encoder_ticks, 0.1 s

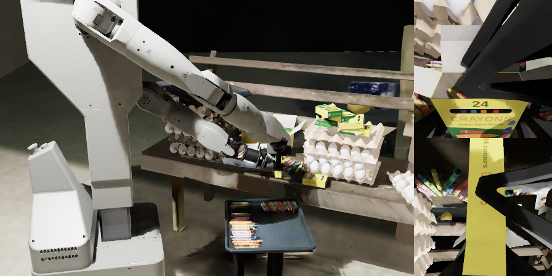R joints -55 -11 95 31 126 -9 -35, 724 51 109, 29 76 -59, -94 34 -2, 23. L joints 19 2 -23 -41 10 -17 0, 717 51 57, 93 -28 -26, -29 -96 0, 71. Torso joints -427. Base. Camera 91 -1737 856, 16 93 -34, 99 -17 0
1421,1920,3126,2400,3476,1950,1648,23,2260,2067,1783,1581,2162,1856,2051,71,-427,0,0,2048

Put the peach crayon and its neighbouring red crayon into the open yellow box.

1421,1920,3126,2402,3476,1950,1648,29,2260,2067,1783,1581,2162,1856,2051,66,-427,0,0,2048
